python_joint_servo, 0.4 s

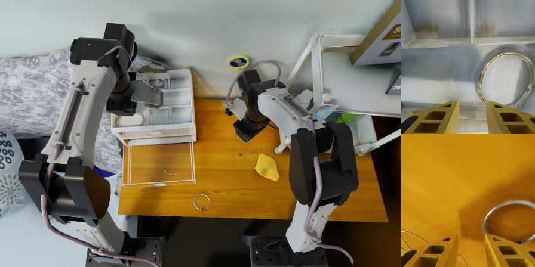R joints 14 119 81 -56 -1 -27, 353 -140 21, -6 1 -100, 65 -76 -4, 22. L joints -6 111 108 -83 -6 83, 381 210 180, 8 10 -99, -100 -2 -8, 22. Camera 68 13 807, 34 0 -94, -1 -100 0
right.servo_j([0.239, 2.069, 1.421, -0.982, -0.012, -0.472])
right.gripper.move(0.022)
left.servo_j([-0.102, 1.942, 1.881, -1.443, -0.099, 1.449])
left.gripper.move(0.022)

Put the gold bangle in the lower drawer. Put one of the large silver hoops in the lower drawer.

right.servo_j([0.237, 2.059, 1.452, -0.978, 0.006, -0.464])
right.gripper.move(0.021)
left.servo_j([-0.100, 1.931, 1.866, -1.428, -0.079, 1.476])
